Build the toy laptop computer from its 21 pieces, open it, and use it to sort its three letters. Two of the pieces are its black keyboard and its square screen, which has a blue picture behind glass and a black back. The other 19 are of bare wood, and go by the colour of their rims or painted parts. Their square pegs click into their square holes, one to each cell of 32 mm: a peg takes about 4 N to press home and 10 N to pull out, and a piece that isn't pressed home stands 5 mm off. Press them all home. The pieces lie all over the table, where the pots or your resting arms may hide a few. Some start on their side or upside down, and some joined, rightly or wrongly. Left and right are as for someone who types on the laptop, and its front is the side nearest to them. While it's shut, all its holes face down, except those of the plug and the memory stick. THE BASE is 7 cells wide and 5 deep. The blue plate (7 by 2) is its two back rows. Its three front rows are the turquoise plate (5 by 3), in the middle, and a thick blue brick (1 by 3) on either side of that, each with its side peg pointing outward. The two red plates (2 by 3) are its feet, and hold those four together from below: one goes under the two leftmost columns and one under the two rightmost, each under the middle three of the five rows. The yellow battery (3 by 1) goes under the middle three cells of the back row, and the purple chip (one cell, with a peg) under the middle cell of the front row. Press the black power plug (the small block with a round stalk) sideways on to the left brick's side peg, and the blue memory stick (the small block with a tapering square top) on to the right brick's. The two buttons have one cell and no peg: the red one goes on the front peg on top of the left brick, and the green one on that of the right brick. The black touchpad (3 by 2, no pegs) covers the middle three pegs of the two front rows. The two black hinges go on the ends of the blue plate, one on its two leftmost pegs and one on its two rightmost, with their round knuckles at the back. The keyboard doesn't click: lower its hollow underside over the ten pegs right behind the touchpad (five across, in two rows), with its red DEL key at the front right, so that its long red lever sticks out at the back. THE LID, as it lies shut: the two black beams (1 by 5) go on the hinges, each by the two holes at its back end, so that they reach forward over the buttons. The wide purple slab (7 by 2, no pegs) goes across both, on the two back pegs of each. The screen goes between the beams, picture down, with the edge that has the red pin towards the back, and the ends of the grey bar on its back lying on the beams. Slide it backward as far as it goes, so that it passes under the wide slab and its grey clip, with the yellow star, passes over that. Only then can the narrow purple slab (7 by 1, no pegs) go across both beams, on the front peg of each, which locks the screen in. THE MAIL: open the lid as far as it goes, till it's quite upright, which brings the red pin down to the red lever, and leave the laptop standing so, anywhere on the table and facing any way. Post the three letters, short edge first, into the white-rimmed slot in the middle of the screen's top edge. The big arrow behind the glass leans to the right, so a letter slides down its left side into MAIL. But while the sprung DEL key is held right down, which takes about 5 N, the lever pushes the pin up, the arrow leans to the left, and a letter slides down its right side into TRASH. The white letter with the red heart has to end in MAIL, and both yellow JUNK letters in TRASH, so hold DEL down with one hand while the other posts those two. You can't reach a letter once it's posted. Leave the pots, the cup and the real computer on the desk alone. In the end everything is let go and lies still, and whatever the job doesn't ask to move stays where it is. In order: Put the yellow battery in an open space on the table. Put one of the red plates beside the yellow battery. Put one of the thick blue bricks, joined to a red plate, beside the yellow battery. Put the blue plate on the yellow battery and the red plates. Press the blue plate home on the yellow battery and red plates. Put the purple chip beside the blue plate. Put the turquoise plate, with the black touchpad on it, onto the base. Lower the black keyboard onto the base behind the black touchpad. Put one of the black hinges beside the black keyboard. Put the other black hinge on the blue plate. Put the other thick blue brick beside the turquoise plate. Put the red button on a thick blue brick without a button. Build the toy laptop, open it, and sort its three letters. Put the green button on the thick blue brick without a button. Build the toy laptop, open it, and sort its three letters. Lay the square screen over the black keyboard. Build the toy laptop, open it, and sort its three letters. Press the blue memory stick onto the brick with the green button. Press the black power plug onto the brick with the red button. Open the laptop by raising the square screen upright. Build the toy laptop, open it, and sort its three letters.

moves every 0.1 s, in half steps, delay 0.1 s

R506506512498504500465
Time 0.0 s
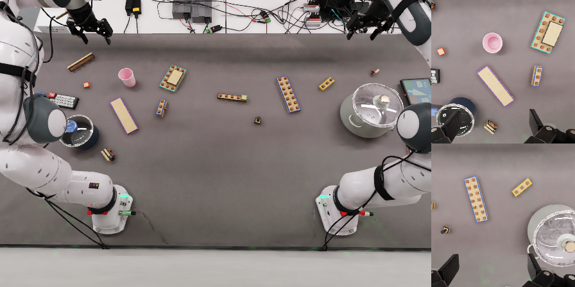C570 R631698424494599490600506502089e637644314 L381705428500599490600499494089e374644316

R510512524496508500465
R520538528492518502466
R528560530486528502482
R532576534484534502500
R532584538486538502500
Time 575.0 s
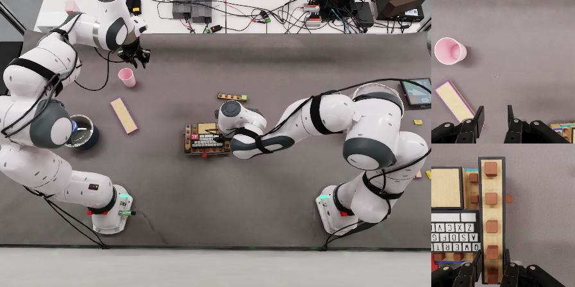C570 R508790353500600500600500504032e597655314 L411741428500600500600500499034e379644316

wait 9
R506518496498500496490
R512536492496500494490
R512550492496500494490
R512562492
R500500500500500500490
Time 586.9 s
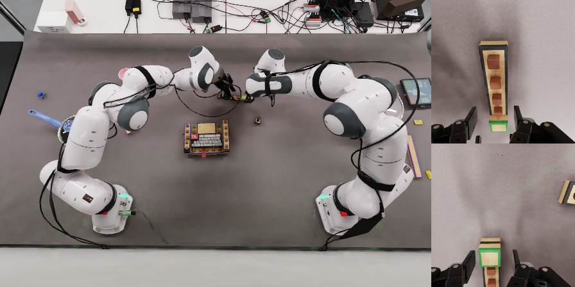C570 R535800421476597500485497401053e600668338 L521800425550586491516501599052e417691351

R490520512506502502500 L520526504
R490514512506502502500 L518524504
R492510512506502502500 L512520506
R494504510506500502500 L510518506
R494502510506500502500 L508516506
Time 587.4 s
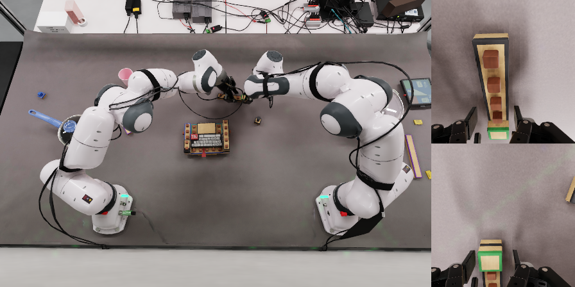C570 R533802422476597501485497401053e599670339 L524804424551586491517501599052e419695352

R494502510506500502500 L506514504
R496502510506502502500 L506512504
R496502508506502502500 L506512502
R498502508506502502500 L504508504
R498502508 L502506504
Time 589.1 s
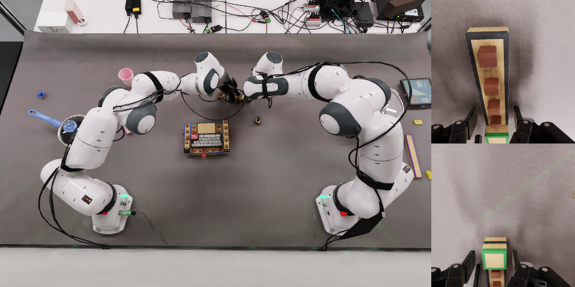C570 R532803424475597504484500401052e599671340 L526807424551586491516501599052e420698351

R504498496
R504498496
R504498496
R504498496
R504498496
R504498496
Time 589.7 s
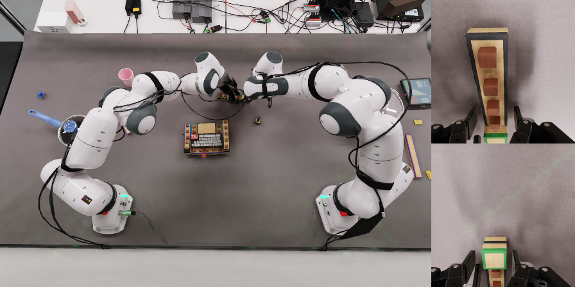C570 R532802424474597504484500401052e599671340 L526807424550586492515501599052e421698351

R504498496
R504498496500500500460 L498500500500500502460
R502498496500500500460 L498500500500500502460
R502496496500500500460 L498500500500500502460
R502496496500500500465 L498500498500502500468
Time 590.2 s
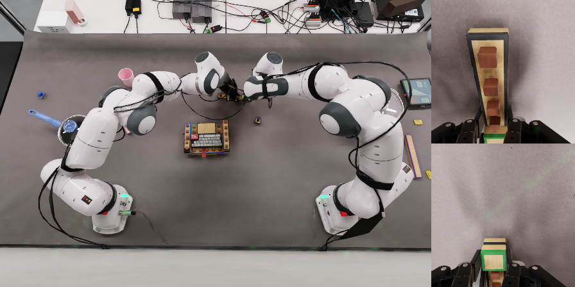C570 R533803424475597504484500401031e599671339 L526807424550586492514501599032e421698351

R502496498500500500470 L498500498500502500469
R502496498500500500470 L498500498500502500469
R502496498500500500470 L498500498500502500469
R502496498
R502496498
R502496498
R502496498
R502496498
R502496498
R502496498
R502496498
R502496498
R500496498
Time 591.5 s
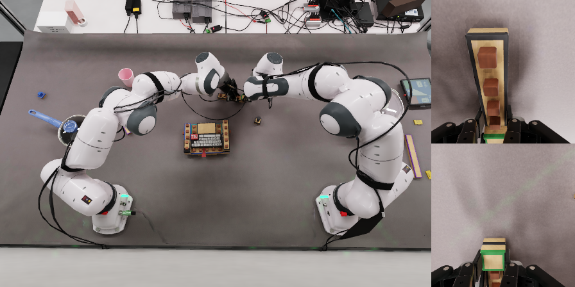C570 R533803423475597504484500401031e599671339 L526807424550586492515501599032e421698351

hold
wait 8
R498476504 L496522498
R496454508502500502490 L494540498498500502490
R496452508 L494542496
R496446506 L496550496
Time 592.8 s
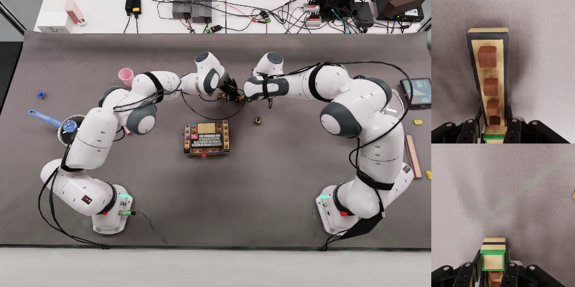C570 R533801423474596505484500401031e600669338 L526806424550586492515501599032e421698351

R498442504 L496560496
R504462496498500498490 L500556496
R512488490494500494490 L500556498
R514508490494500494490 L500556498
R514516494496502494490 L500556498
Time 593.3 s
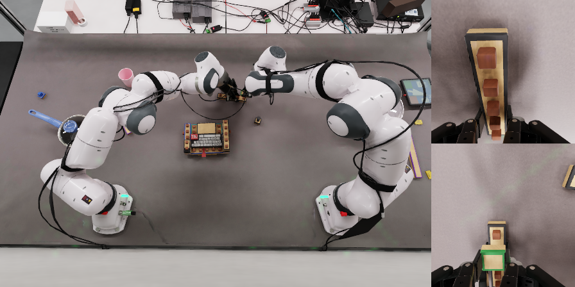C570 R531792423472596505485501401031e602666336 L526807425550586491515501599032e421698352

R512518498498502494490 L502544498502500502490
R510516500498502494490 L502534498
R508514502498502494490 L502526500
R508512504 L502520500
R508512504 L502514500
R508512504 L504508500
R508512504 L504502500504500500490
R508512504
R506516504 L502502498502500500490
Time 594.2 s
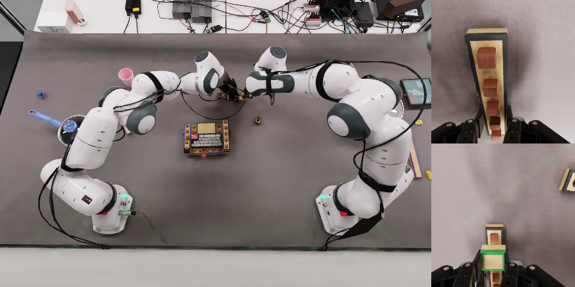C570 R532793423473596504485500401031e602665336 L526807425550586491516501599032e420699352

R502516504 L500502496500498502490
R498516504
R496514504
R496514504
R496512506
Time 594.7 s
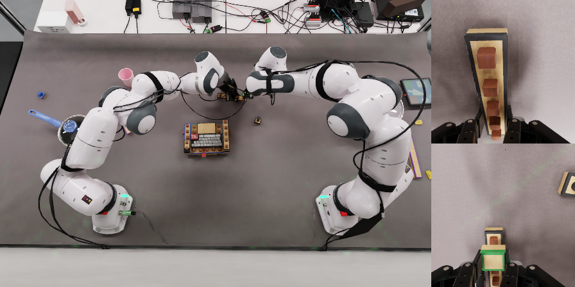C570 R533793422473596503484499401031e602666336 L526807425550586491516501599032e421698352

R498512506
R498512506
R498512506
R498512506
R498512506
R496512506
R494508506
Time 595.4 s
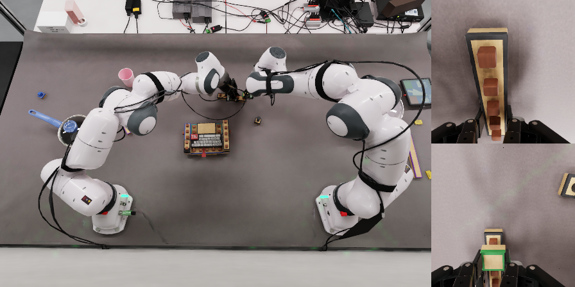C570 R534794422475597503484499401031e601666336 L526807425549587492516500599032e421698351

R494504508
R494500510
R494498510
R494498510
R494498510
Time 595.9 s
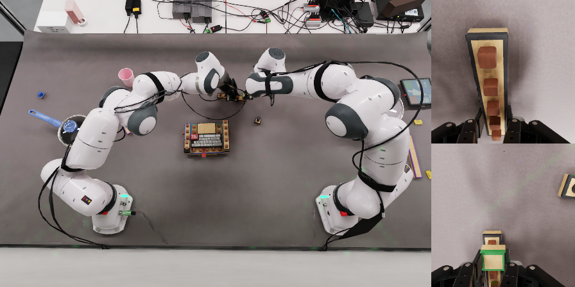C570 R533795422475597503484499401031e601666336 L526807425549587492515501599032e421698351

R496500508
R496502506
hold
hold
hold
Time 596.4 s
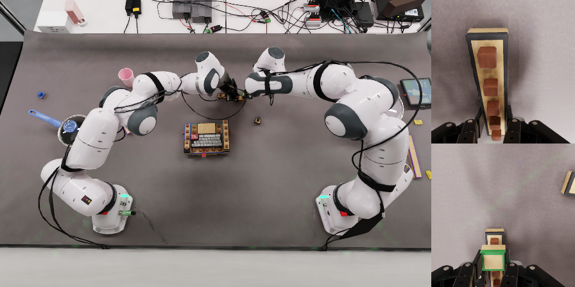C570 R533795423475597504484500401031e601666336 L526807425549587492515501599032e421698351

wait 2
R496460506504500504490 L502470500502502498490
R492422514508500506490 L504438502504502498490
R492390506508496506490 L496404496
R498370492508492504490 L490372494506504498490
R508380466506482500490 L468356482504508502490
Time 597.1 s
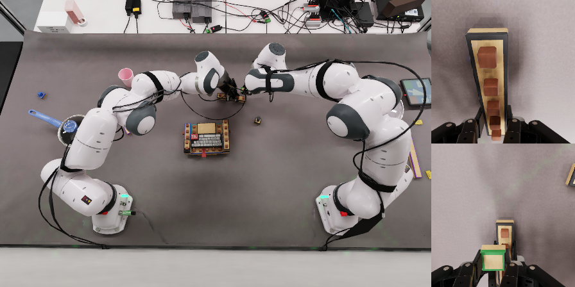C570 R530784427472596508486504401031e602664334 L526802423550587492515500599032e420692349

R516396446504474496490 L446354470504512504490
R520426438504468492490 L426374464502518506490
R522448436504462492490 L416392462502522506490
R522462442504462494490 L418414466504524506490
R520470446506460494490 L418426470506526504490
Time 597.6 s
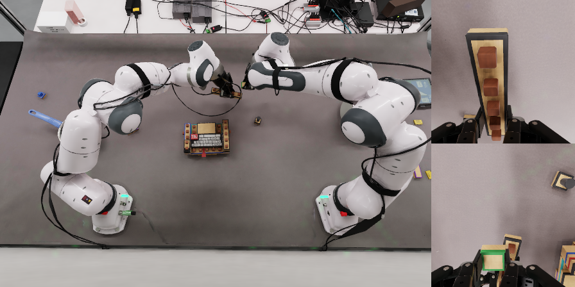C570 R530770421474596507502508400031e607657327 L514784417545589489522501597032e413676343

R516472448508460494490 L420432470508530504490
R512474448508460494490 L426436472508530504490
R508474446508460496490 L426434472508532504490
R508472446508458496490 L422432474508534504490
R510474450506460496490 L426434478510534504490
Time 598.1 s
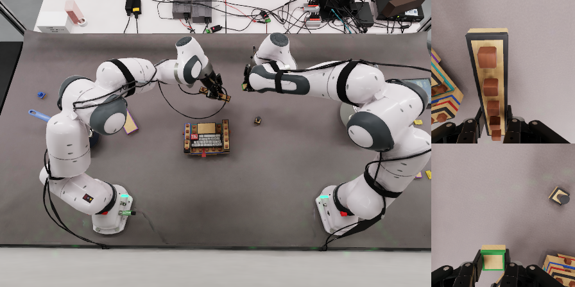C570 R530766417477597508524513404031e609654323 L500777410540590483536502593032e406664338

R510476450508458496490 L420436478510534504490
R510476450508456496490 L418438476510536504490
R508478452508458496490 L424442478510534502490
R508480452508458496490 L420442478508536502490
R508480452508458494490 L418442478508536502490
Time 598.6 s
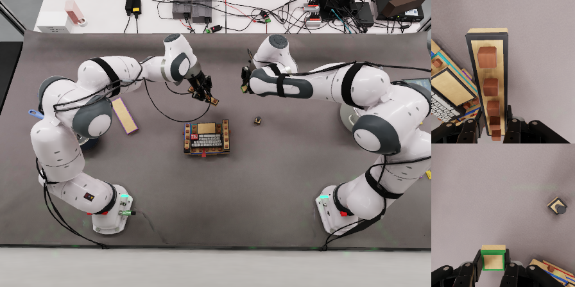C570 R529764412478597508546518413031e610652321 L485772403535591478551502586032e399656332

R508482454508460494490 L424446480508534502490
R508482454508460494490 L422446482510536502490
R506482454508458496490 L420446480510538502490
R506484456506460496490 L424448482508536502490
R506484456508458496490 L420448482508536500490
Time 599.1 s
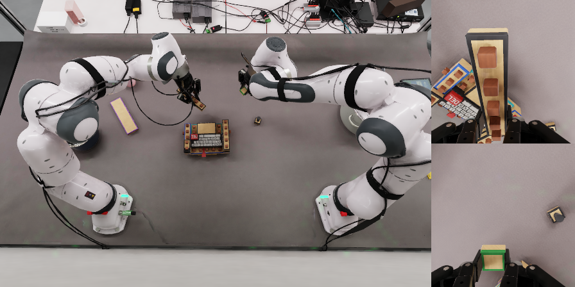C570 R527762408479597509565520426031e611650318 L470768396529591472565503576032e393651325

R506484456508456494490 L418450482508536500490
R508486458508458494490 L422452484508536500490
R506486458508458494490 L420452482506536500490
R506486458508458494490 L418454482506538500490
R506488458506460494490 L424456484506536500490
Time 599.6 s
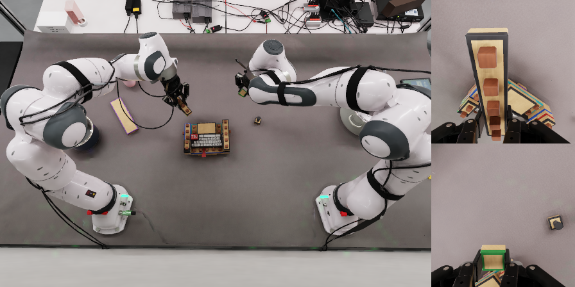C570 R526761405481598510580521445031e612650317 L455765388524591466577504563032e387647319

R504488458506458494490 L420458484506536500490
R504488458508456494490 L418458482506538498490
R504488460508460494490 L422458486506536498490
R504488460508458494490 L418460484504536498490
R504490460508458494490 L414462484504538498490
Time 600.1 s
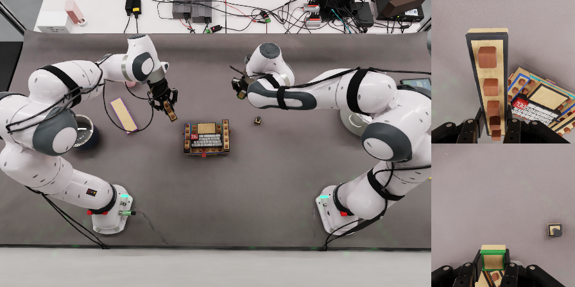C570 R524760401482598511591520465031e612649316 L440764381518590460587504548032e383644313

R504490462506458494490 L418464486504536498490
R502490462506458494490 L418470484502536496490
R502490462508458494490 L416474482500536496490
R502490464508460494490 L418478482500536496490
R502490464508460494490 L418482486500536496490
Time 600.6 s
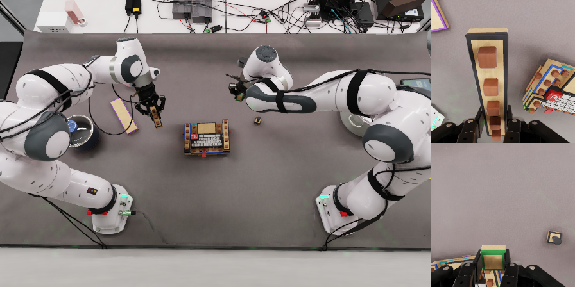C570 R521760398483598511598518488031e612649315 L425764373512587453595504532032e380642309

R502492466506460494490 L426484490500534496490
R502492468506464494490 L434486496502532496490
R504492470504468496490 L444484502502528496490
R504492470504468494490 L452482512504526496490
R504494470504470494490 L458480520506524496490
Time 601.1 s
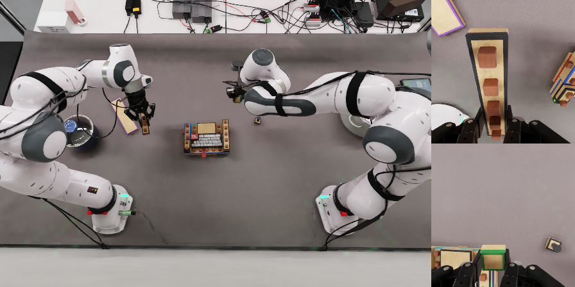C570 R519760396484598512599515507031e611649314 L414767366507585447598503518032e379642307

R504494470504472494490 L464478526508522496490
R504494472504474496490 L468478528508522496490
R506494474504474496490 L470476530508520498490
R508494476502478496490 L474476530508518498490
R506494474504470494490 L478476536510516498490
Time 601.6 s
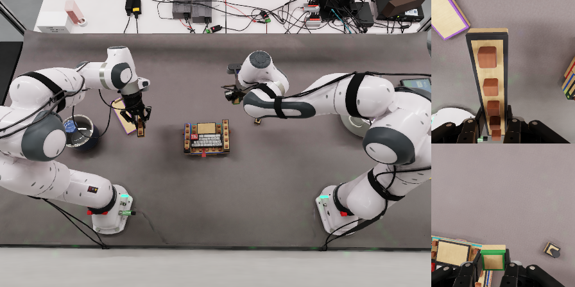C570 R518760394485598513597512519031e611649314 L409769365505584446599501511032e378642307

R504494470506460492490 L478476540512518498490
R504494470506464494490 L480474542512516498490
R506494474504474496490 L484474542512514498490
R510494478502484496490 L488474540512510498490
R512494482500488498490 L490474540512510500490
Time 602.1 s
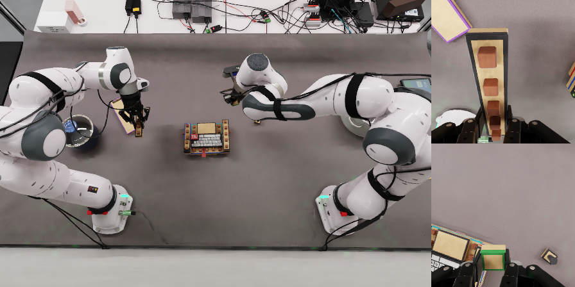C570 R516760393486598514594509534031e611649314 L408769365504584446600500508032e378642307

R514494482500490498490 L490474540512510500490
R512494480500492498490 L490474540512510500490
R512494480498492498490 L490474540512510500490
R512494480498492498490 L490474540512510500490
R512494482498492498490 L490474540512510500490
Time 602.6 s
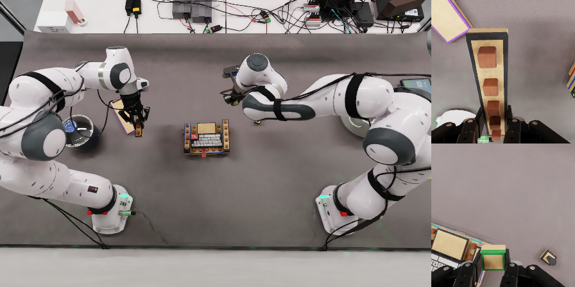C570 R517760393486598514593508535031e611649314 L407769366504584447600500507032e378642307

R512494482500494500490 L494474538510508498490
R512494482500494500490 L500480530506504498490
R512494482500494500490 L502488518
R512494482500494500490 L502496508
R512494482500494500490 L502500506
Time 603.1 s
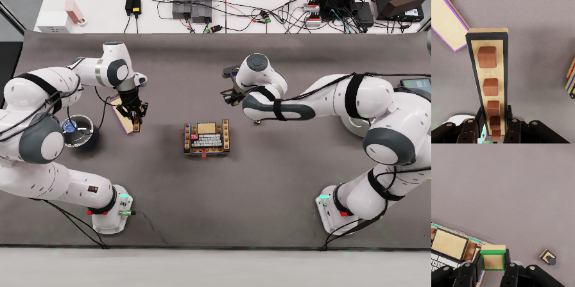C570 R517760392486598514593508535031e611649314 L406766370503587451600499505032e378641305

R510494484500494500490 L502500504
R510494488 L502500504
R508494494 L502500504
R506496498 L502500504
L502500504
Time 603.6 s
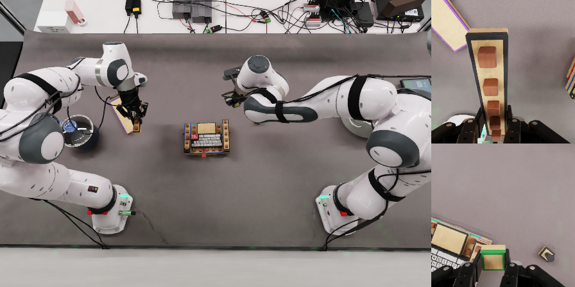C570 R518759390486598514593508537031e612648312 L406766370503587451600499505032e378641305

L502500504
L504500504
L502500504
hold
hold
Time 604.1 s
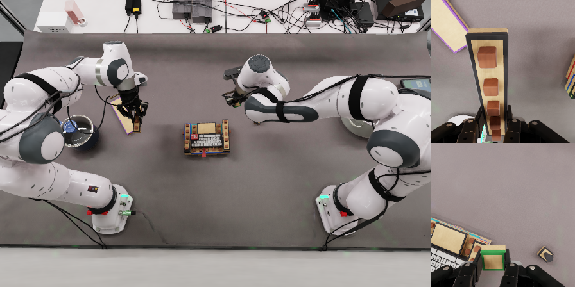C570 R518759391486598514592507537031e613648312 L406765370503587451600499504032e378641305

hold
R496500498
R496500498 L502504500
L502504502
L502504502
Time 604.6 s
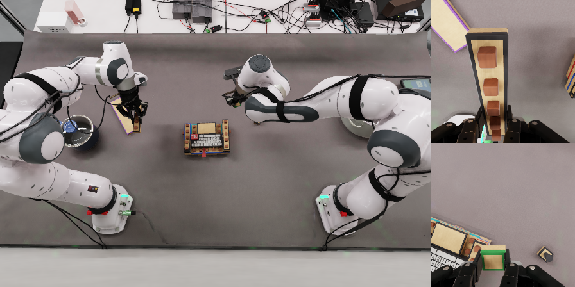C570 R518759390486598514592508538031e613648312 L406765370503587450600499504032e378641305

R484504494502484498490 L502504502
R472506488504468496490 L502504502
R466506484506456492490 L502504502
R462508486508452490490
R462512490510448488490
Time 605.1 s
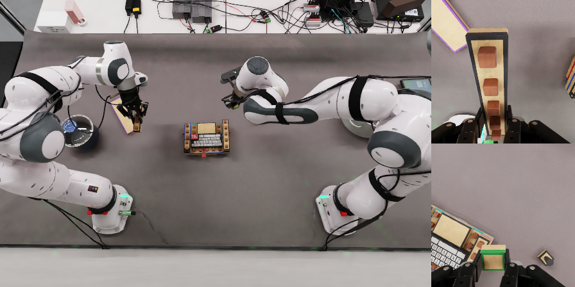C570 R515759387486598513584505554031e612648312 L407766370503587450600499504032e378641306

R462514496512448488490
R460516502512446486490
R456516506512448486490
R452518508512448486490
R450518508510448486490
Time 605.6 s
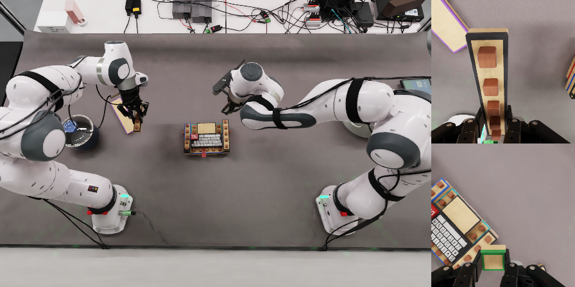C570 R510759383487598515561496579031e611648312 L407766370503586450600499504032e378642307

R450520506510446484490
R452520506510446484490
R452520506510446482490
R450520506510448482490
R448520508510448484490
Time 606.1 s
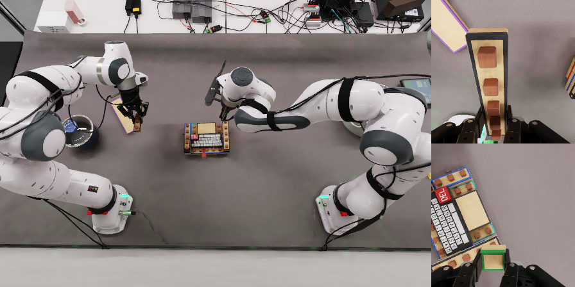C570 R504761381488598516530488595031e607651315 L407766370503586450600499504032e378642307

R446522508510448484490
R446524508510448482490
R448524508510448482490
R446524508510448482490
R444524510510448482490
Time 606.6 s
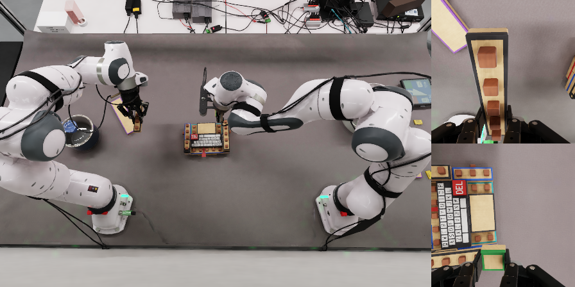C570 R496763379489598517496482598031e603654319 L407766370503586450600499504032e378642307

R442526512510448482490
R440526512510448482490
R440528512510448482490
R440530512510448482490
R440530514510448482490
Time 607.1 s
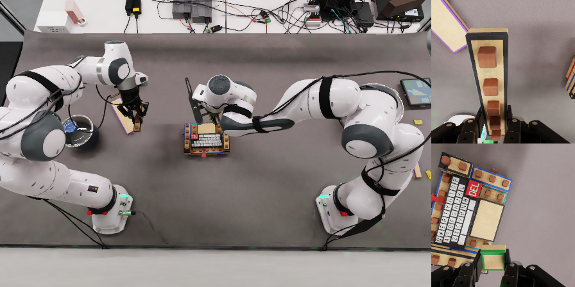C570 R488765378491598519461479590031e598659322 L407766370503586450600499504032e378642307

R440532514510450482490
R438532516510450482490
R438534516510450482490
R436536518510450482490
R436536518510450482490
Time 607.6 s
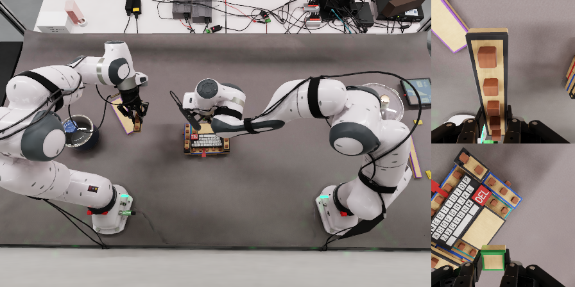C570 R480768378492598520432480571031e592665326 L407766370503586450600499504032e378642307

R436538520510450482490
R436540520510450482490
R434542522510450482490
R434544522510452480490
R434550522510452480490
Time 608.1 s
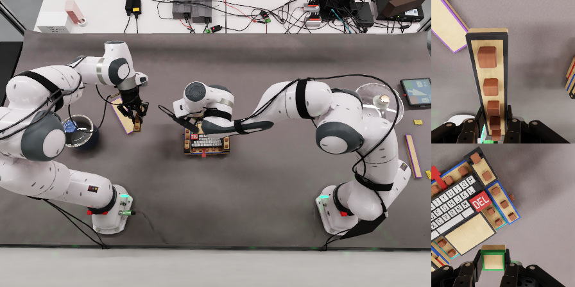C570 R471772379493597521411484543031e585674329 L407766370503586450600499504032e378642307

R434556522510452480490
R444564518510454480490
R456566514508458480490
R466562510508466480490
R476554508508472482490
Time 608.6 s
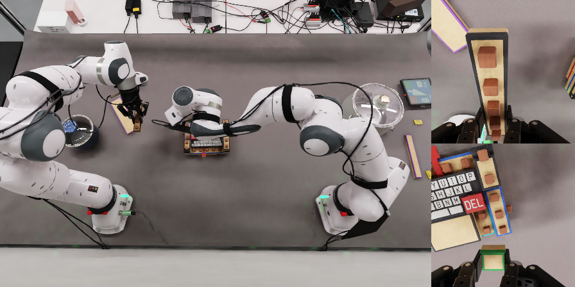C570 R463780379496597522401492514031e577684330 L407766370503586450600499504032e378642307

R482546506508478484490
R488540506508482486490
R492538504508486488490
R494534506508488488490
R494534506508490490490
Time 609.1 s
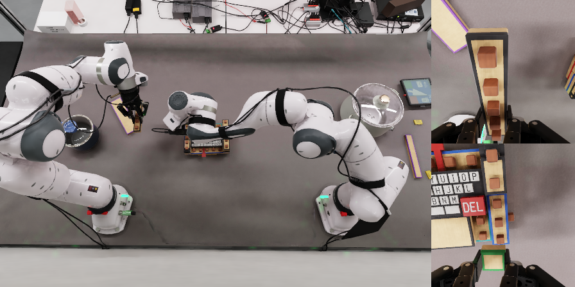C570 R461784378498597522400497502031e574690330 L407766370503586450600499504032e378642307

R492534508508492492490
R490530510508494494490
R490526512508498494490
R490524512508498496490
R490522510508500496490
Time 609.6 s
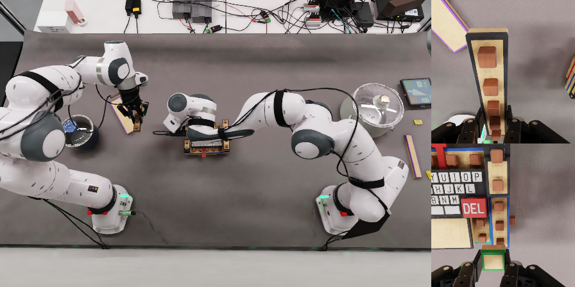C570 R461785378498597523400499498031e573691330 L407766370503586450600499504032e378642307

R492522510508500496490
R492522510508500496490
R492522510508500496490
R492522510508500496490
R492522510508500496490
R492520508506502496490
R496514506
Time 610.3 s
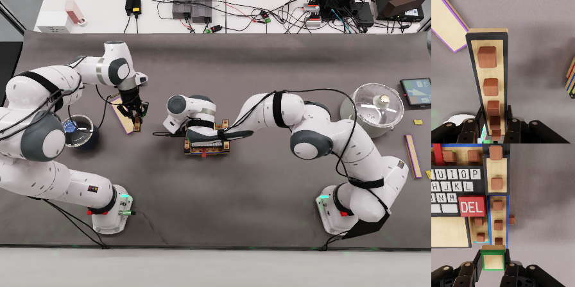C570 R460787379499597525400500496031e573692329 L407766370503586450600499504032e378642307

R498506506
R502498506
R504494506
R504494504
R506496504
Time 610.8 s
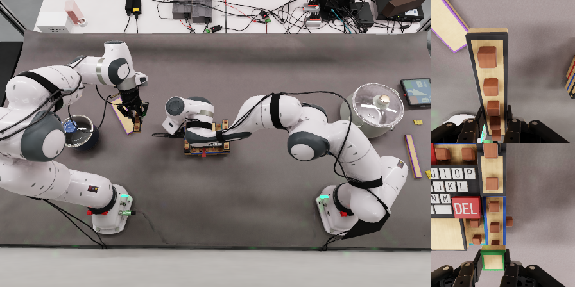C570 R459789379499597525400500496031e571695329 L407766370503586450600499504032e378642307

R506496504
R506498504
R506498504
R506498504
R506498504
R504502502
R500508502
R498510502
R498510502
R500508502
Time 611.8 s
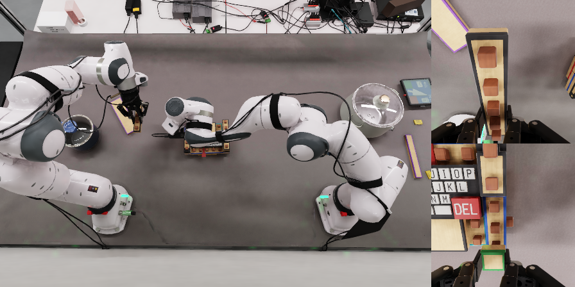C570 R459790379500597526400501497031e571695329 L407766370503586450600499504032e378642307

R500506504
R500506504
R500506504
R500506502
R498506502
